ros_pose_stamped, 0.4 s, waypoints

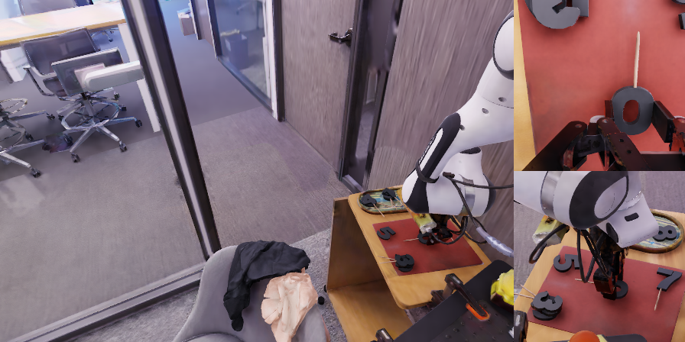R 382 -239 26, 1 -1 -100, 93 -38 2, 42. Camera 64 439 839, 71 -31 -64, -47 -88 -10
pose: {position: {x: 0.3821, y: -0.2392, z: 0.0264}, orientation: {x: 0.830, y: 0.558, z: 0.003, w: 0.008}}
gripper: {position: 0.0421}

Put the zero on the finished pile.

pose: {position: {x: 0.3602, y: -0.1424, z: 0.0614}, orientation: {x: 0.835, y: 0.551, z: -0.002, w: -0.001}}
gripper: {position: 0.0016}
